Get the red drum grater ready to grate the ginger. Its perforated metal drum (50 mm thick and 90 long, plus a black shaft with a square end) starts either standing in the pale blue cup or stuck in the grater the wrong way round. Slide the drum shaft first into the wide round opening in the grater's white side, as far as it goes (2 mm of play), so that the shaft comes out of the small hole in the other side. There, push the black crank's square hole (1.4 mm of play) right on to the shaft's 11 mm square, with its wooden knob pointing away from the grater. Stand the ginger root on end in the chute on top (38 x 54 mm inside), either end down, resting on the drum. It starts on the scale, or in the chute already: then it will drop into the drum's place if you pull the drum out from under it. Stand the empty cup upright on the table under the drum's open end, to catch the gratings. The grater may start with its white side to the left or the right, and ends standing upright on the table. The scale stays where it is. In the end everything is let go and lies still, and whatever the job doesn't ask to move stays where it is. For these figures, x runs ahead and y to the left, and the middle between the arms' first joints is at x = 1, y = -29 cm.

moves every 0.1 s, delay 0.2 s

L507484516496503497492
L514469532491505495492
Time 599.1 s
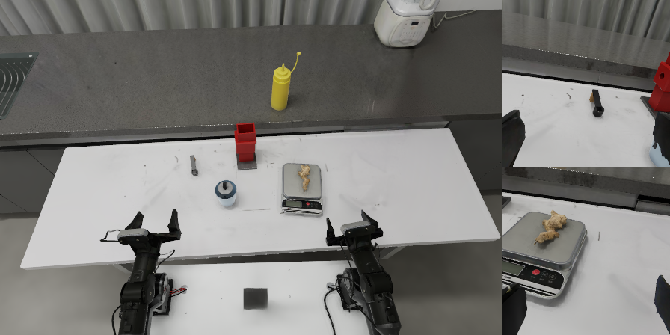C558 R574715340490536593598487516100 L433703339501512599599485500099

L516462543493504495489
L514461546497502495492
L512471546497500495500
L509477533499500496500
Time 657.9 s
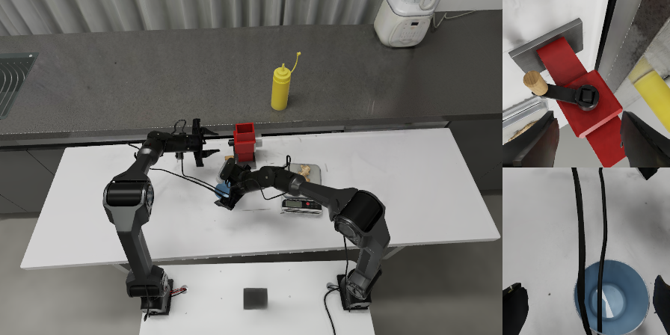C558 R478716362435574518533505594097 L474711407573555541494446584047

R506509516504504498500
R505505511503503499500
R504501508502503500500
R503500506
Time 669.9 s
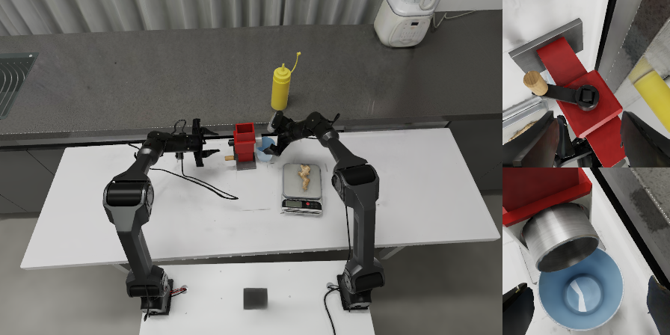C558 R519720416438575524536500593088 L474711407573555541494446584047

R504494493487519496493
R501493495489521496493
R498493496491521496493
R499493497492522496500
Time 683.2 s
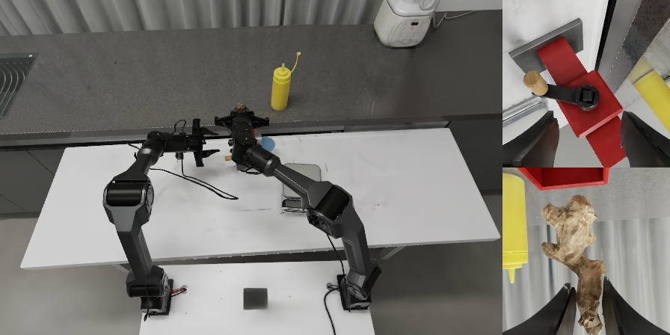C558 R494677415495534594400496496020 L474711407573555541494446584047

R504494499504500501490
R503494499504500501490
R503492500504500501490
R504491500504500501490
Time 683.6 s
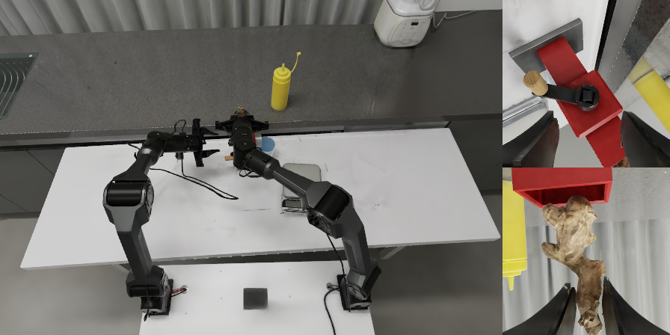C558 R494682415495533594400496496020 L474711407573555541494446584047

R504492500504500500490
R504494500504500500490
R505492500504500500490
R505489500504501500490
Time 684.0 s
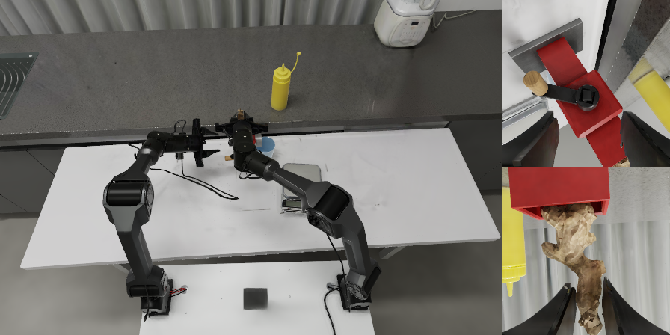C558 R494684415494532594400496495020 L474711407573555541494446584047

R505486500504501500490
R506485501504501500490
R505485501504501500490
R506485500504501500490
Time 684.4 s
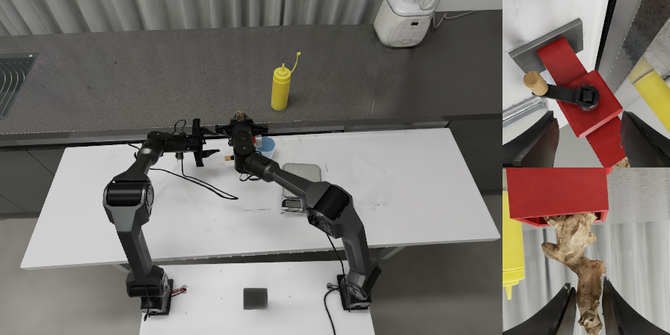C558 R493685415493532595400495494020 L474711407573555541494446584047

R505487500503501500490
R504489500
R503492500
R503495500
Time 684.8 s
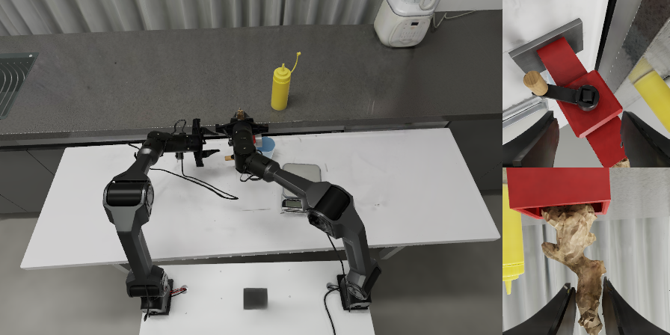C558 R494683415493530595400496494020 L474711407573555541494446584047

R502497500
R502498500
hold
hold
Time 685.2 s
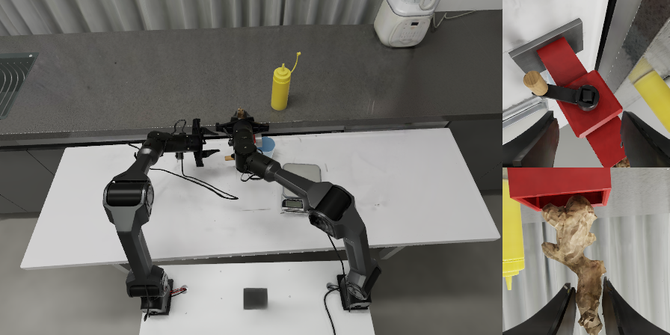C558 R494682415493529595400495494020 L474711407573555541494446584047

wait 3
R500501500
R500503501
R499504501
R499506501501501501490
R499513501
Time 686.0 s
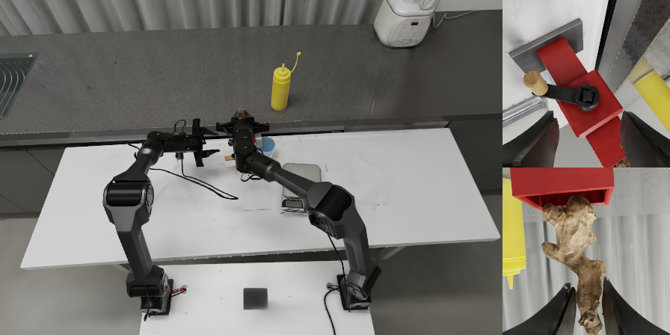C558 R494681415493529596400496495020 L474711407573555541494446584047

R499520501
R499525501
R498526501
R498524501
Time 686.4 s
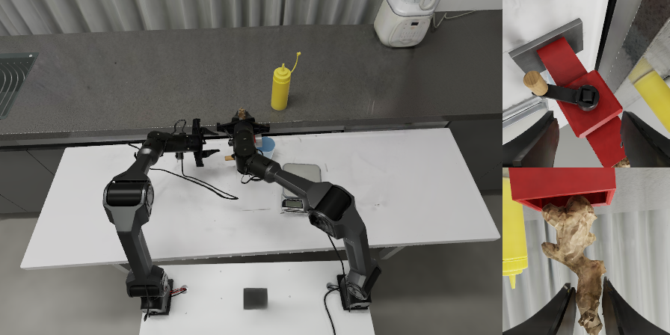C558 R495683415494527596400494496020 L474711407573555541494446584047

R498519501
R497518501
R498518501
R498520501
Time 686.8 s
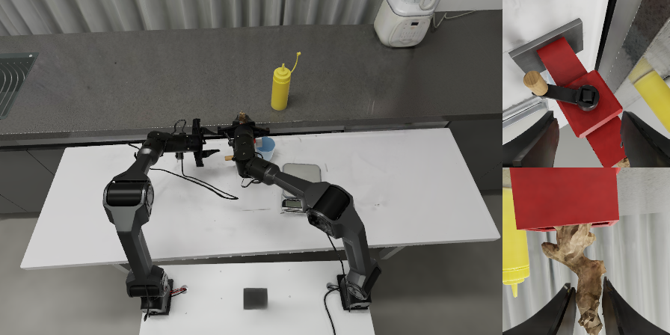C558 R495687415494526596400494496020 L474711407573555541494446584047

R498521501
R498519500
R499516500
R500513500
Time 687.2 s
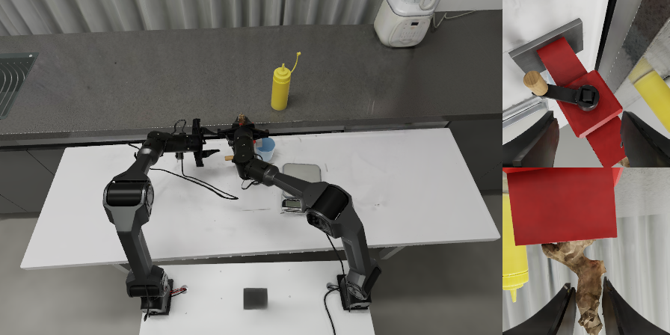C558 R494690415494526596400494495020 L474711407573555541494446584047

R500512500
R500511501
R500511501
R500510500
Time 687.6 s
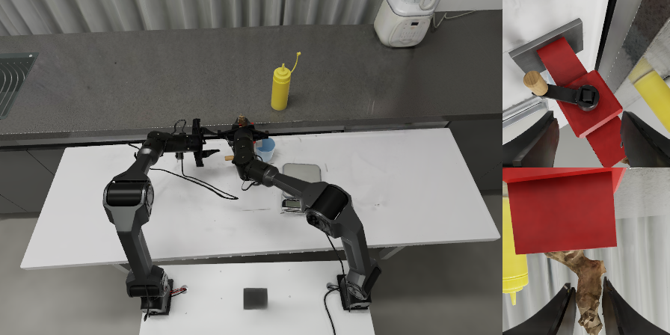C558 R494690415493526596400494495020 L474711407573555541494446584047

R500509500
R500506500
R500503500
hold
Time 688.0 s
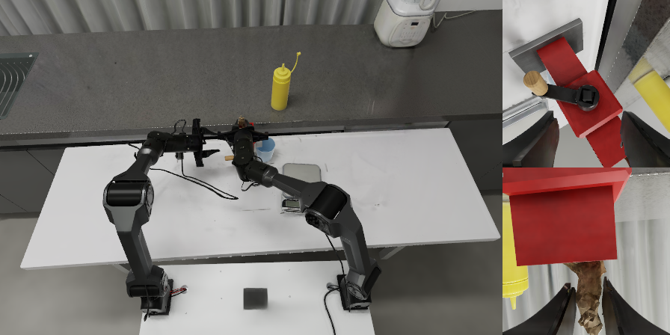C558 R494693415494528596400495495020 L474711407573555541494446584047

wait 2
R500500500500500499537
R501500500500500499537
R501500500500500499529
R500500500500500500510
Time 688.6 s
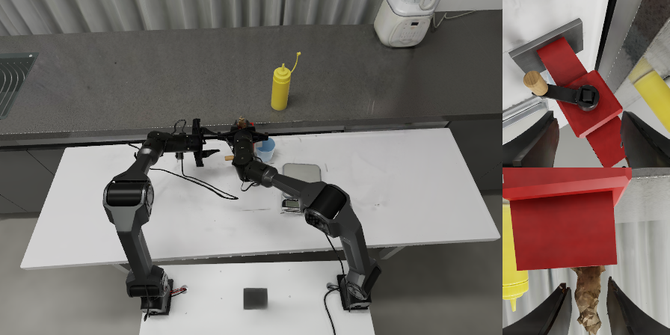C558 R494693415494528596400495495046 L474711407573555541494446584047

hold
hold
hold
hold
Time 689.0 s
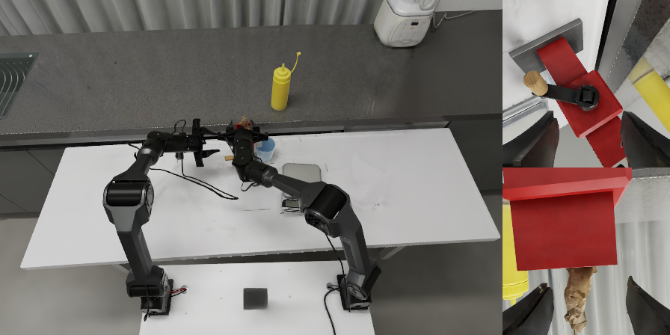C558 R494693415494528596400495495056 L474711407573555541494446584047

R501495489
R501491480
R502488475
R502486481
R504487485
R505490486
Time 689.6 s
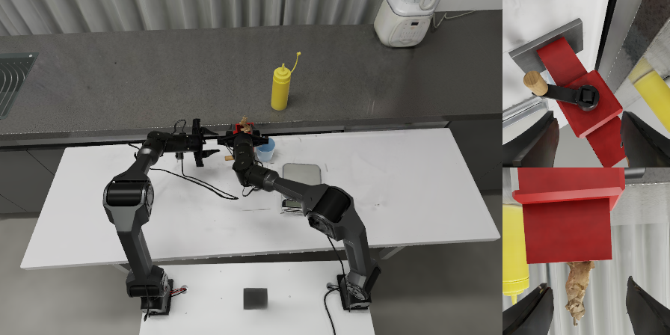C558 R494692410493529596400496494056 L474711407573555541494446584047

R505491486
R504492487
R503493489
R504494490
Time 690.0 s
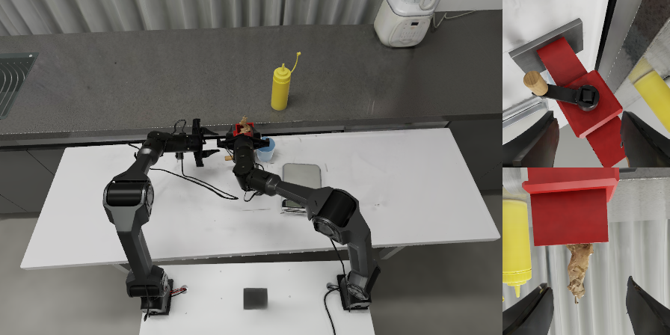C558 R494689405493528596400496493056 L474711407573555541494446584047

R504495491
R504495491
R503496493
R503498495
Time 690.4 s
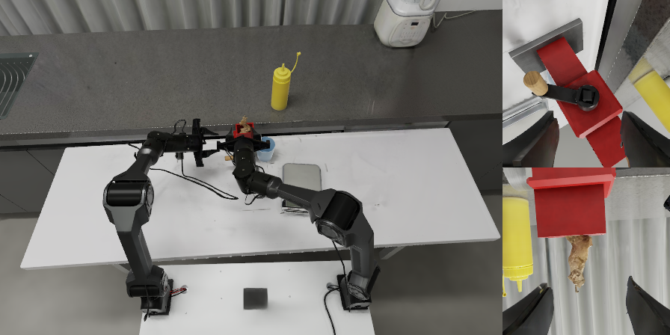C558 R495687403493527596400496494056 L474711407573555541494446584047

R503499497
R503499498
R503499498
R503499498
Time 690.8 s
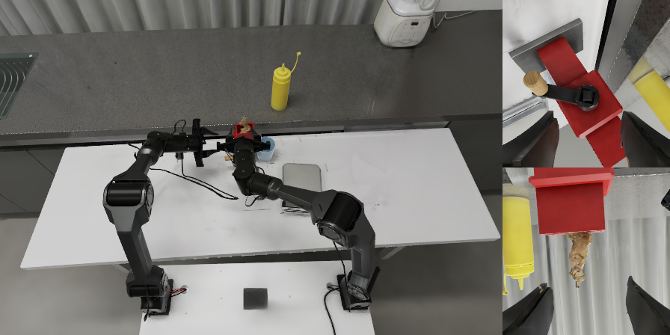C558 R495687401493527596400496494056 L474711407573555541494446584047

R502499499
hold
hold
hold
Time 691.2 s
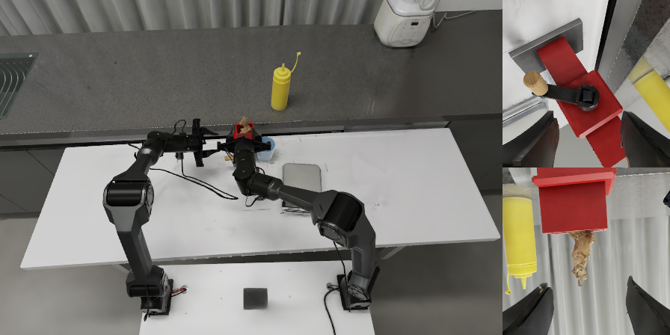C558 R495687401494528596400495495056 L474711407573555541494446584047

hold
hold
hold
hold
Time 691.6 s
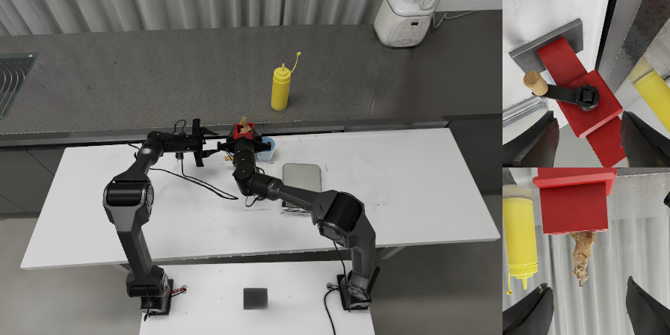C558 R495687401494528596400495495056 L474711407573555541494446584047

hold
hold
hold
hold
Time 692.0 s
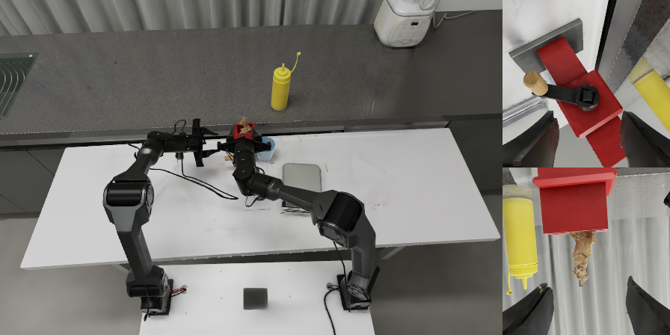C558 R495687401494528596400495495056 L474711407573555541494446584047

hold
hold
hold
hold
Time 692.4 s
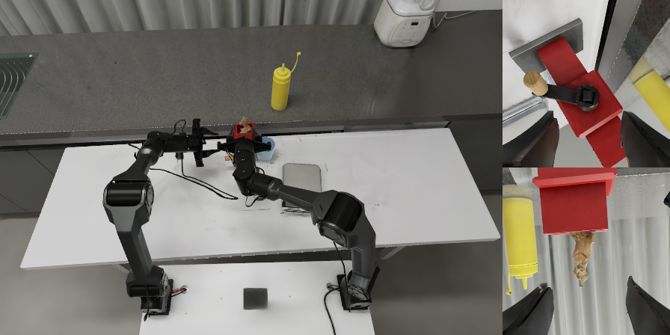C558 R495687401494528596400495495056 L474711407573555541494446584047

done
